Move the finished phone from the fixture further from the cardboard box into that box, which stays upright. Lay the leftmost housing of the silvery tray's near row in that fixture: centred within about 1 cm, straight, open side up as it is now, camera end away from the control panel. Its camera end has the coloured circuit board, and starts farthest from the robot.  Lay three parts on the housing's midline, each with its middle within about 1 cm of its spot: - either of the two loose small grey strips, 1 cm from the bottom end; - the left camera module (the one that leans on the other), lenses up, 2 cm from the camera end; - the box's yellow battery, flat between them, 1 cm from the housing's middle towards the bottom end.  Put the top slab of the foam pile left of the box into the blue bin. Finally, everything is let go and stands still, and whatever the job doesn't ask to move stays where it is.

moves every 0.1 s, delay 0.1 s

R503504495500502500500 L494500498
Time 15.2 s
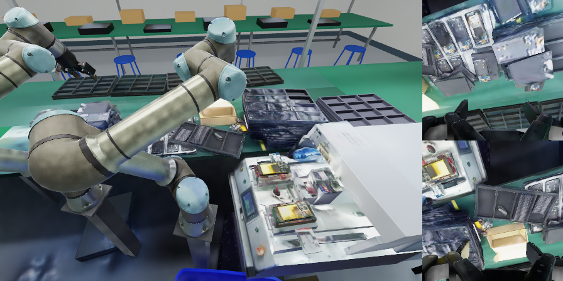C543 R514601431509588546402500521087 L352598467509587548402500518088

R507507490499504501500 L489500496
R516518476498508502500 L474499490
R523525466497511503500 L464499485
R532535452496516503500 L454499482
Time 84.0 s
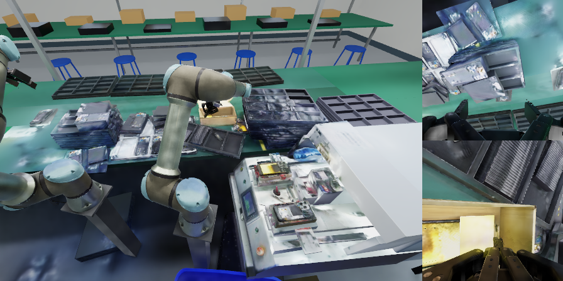C543 R486692517455589494412455489000 L295596446509587548402500518088

R489520498
R494513498500500499500
R497510499500500497500
R502506500501500494500
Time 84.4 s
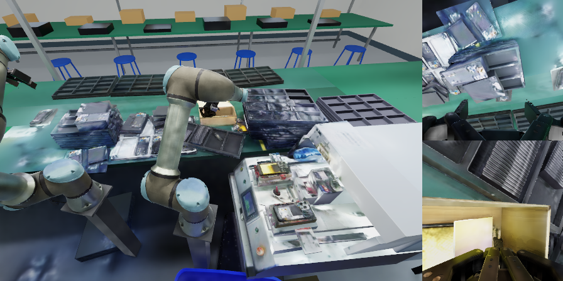C543 R483699517456589494411455489000 L295596446509587548402500518088

R505504500501501492500
R507501500501501492500
R508501499501500491500
R508501500501500491500
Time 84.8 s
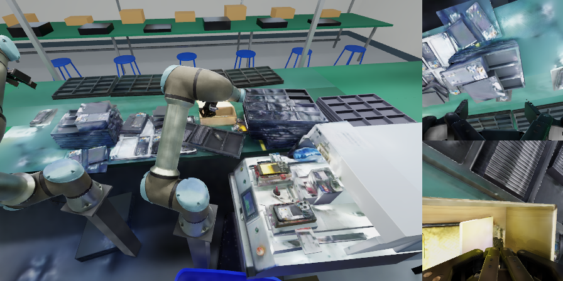C543 R484700518464593496408463489000 L295596446509587548402500518088

R508502500501500491500
R508501500501500492500
R508501499501500491500
R509502499501500491500
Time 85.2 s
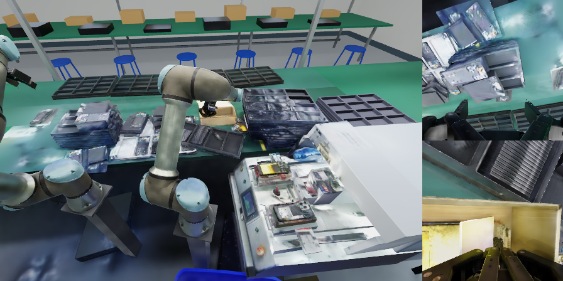C543 R486700518474596497404474488000 L295596446509587548402500518088

R509502499501500491500
R506497499500500494500
R500500500500500500500
R500500500
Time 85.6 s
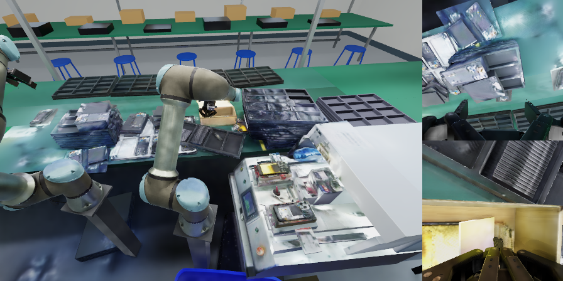C543 R488700518480598498403480488000 L295596446509587548402500518088

R496500500500500504500
hold
hold
hold
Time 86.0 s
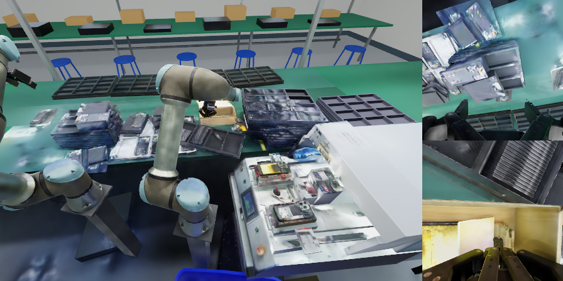C543 R488700518479598498403479488000 L295596446509587548402500518088

hold
R500496500
R500492500
R500488500
R501485501
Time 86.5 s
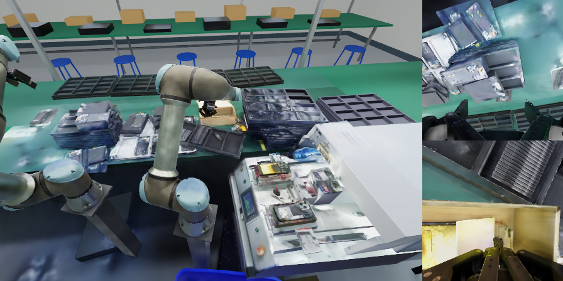C543 R487699518479598497403478488000 L295596446509587548402500518088

R503481501
R505477501
R510483501501500496523
R514491501501500491523
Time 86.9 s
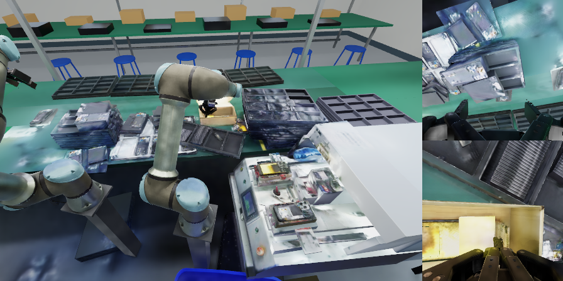C543 R489692518479598498403479488000 L295596446509587548402500518088

R519499501502500487540
R519501500501500487538
R517502500501500489540
R514501500501500490532
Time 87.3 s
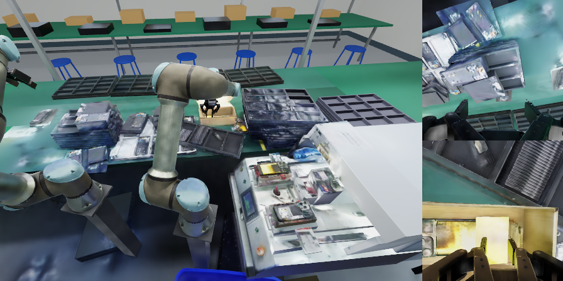C543 R495692518493600499401493488042 L295596446509587548402500518088

R508502500501500494519
R503501499501500497506
hold
hold
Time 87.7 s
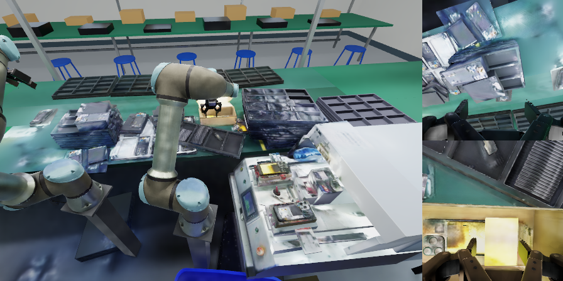C543 R498692518500600500401500488068 L295596446509587548402500518088

hold
hold
R497505500
R495510500
R494516499
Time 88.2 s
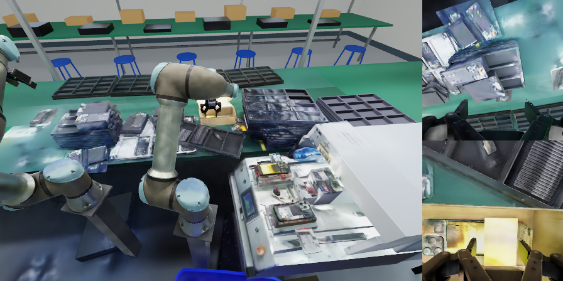C543 R497693518500600500401500488068 L295596446509587548402500518088

R495519499
R497516499
R499512499
R500507499
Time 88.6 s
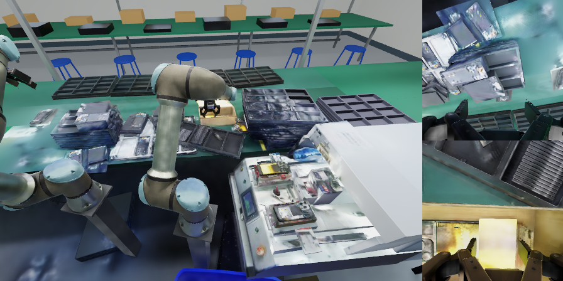C543 R496698518500600501401501488067 L295596446509587548402500518088

R500505499
R500503499499500501478
R500502499499500501478
R500502500499500501478
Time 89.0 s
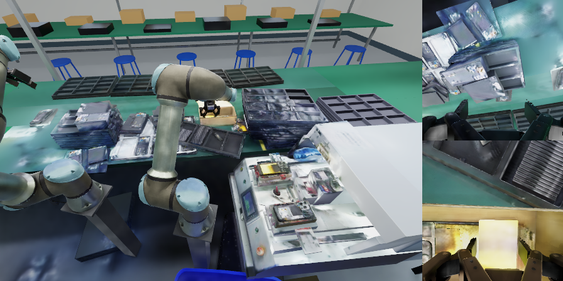C543 R496699518500600500401500488064 L295596446509587548402500518088

R500501500500500500486
R500501500500500500486
R500501500500500500486
hold
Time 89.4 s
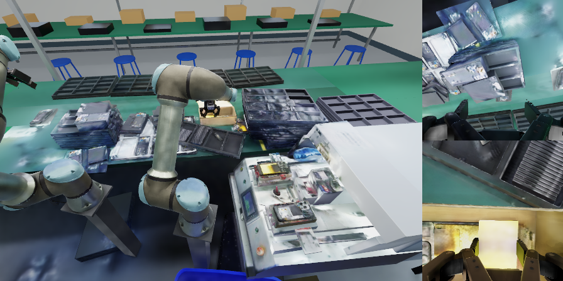C543 R496699518500600500401500488060 L295596446509587548402500518088

hold
R500495500
R500489500
R501472499
R501458499
R501449496
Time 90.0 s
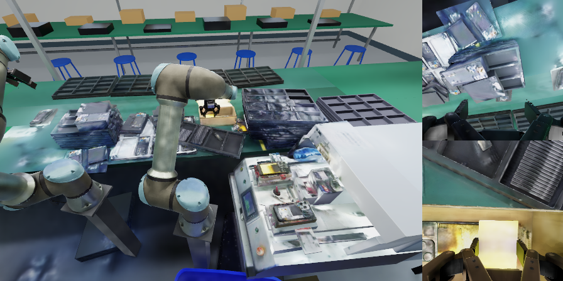C543 R496694517500600499401499488060 L295596446509587548402500518088

R501450494
R503458481
R505467469
R509475447
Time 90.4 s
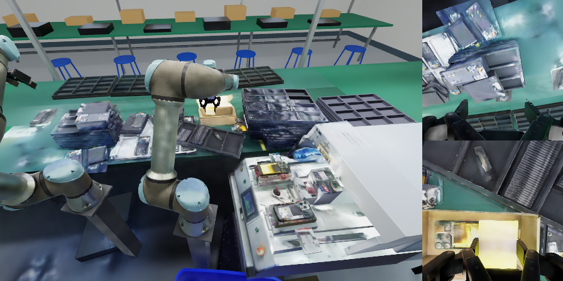C543 R496678513500600499401500488060 L295596446509587548402500518088

R512477436
R517484427
R519491426
R522497425
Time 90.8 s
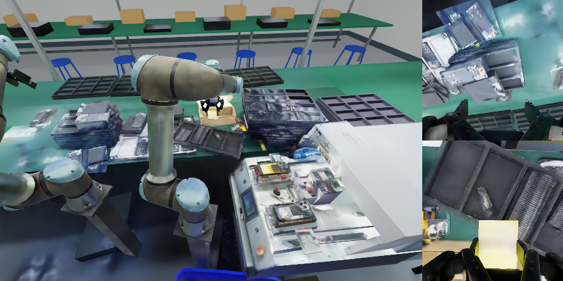C543 R501671490500600499401500488060 L295596446509587548402500518088

R522498426
R524498427
R526498427
R529499428
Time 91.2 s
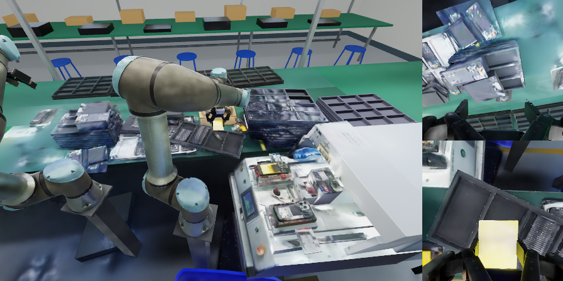C543 R509671462500600499401500488060 L295596446509587548402500518088

R532500429
R535501430500512500490
R537501432500524500490
R539502433500534500490
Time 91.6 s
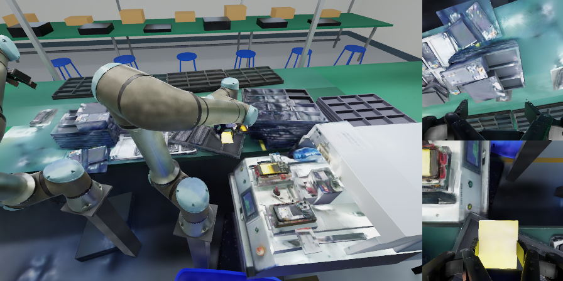C543 R520671436500600500400500496060 L295596446509587548402500518088

R541502434500535500490
R543502435500535500490
R544502436500535499490
R545502436500534499490
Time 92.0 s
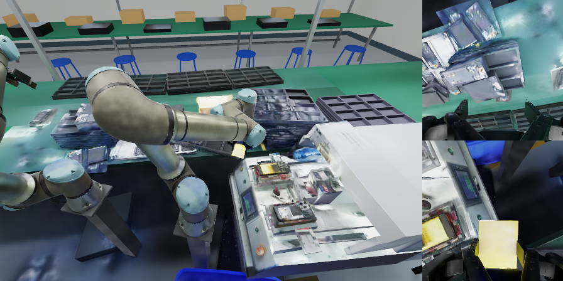C543 R535672412499600500408500539060 L295596446509587548402500518088

R546503437500534500490
R547503437500534500490
R546503438500534500490
R546503437500534500490
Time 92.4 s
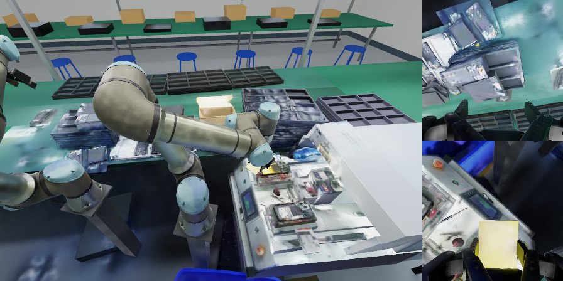C543 R552673388500600500433500574060 L295596446509587548402500518088

R546503437500534500490
R546504439500534499490
R544506442500534499490
R537513450500524499490
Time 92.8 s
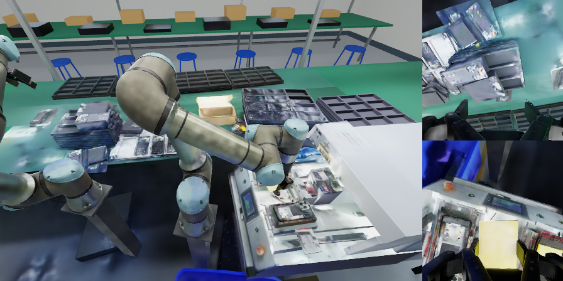C543 R568674366500600500470500596060 L295596446509587548402500518088

R531519458500515500490
R523528467500505500490
R520534471
R513530480
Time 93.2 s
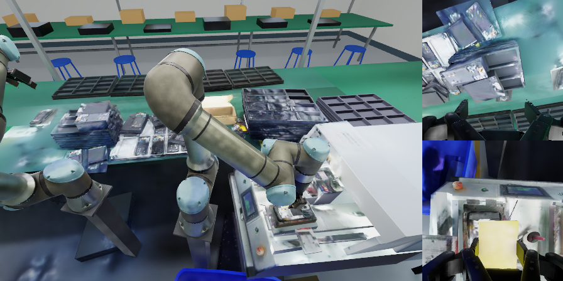C543 R579682351500600500489500599060 L295596446509587548402500518088

R508524488
R503515495
R501513498
R500507500
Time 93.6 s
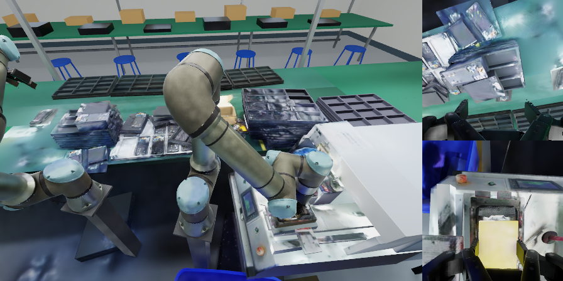C543 R582691346500600500488500599060 L295596446509587548402500518088

R500503500
hold
hold
hold
R500500500500500500514
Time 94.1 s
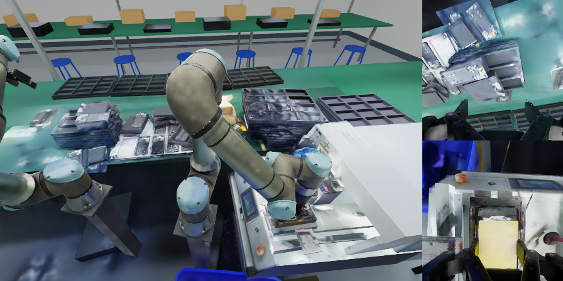C543 R582692346500600500488500599060 L295596446509587548402500518088

R500500500500500500511
R500500500500500500511
R500500500500500500505
R500493500
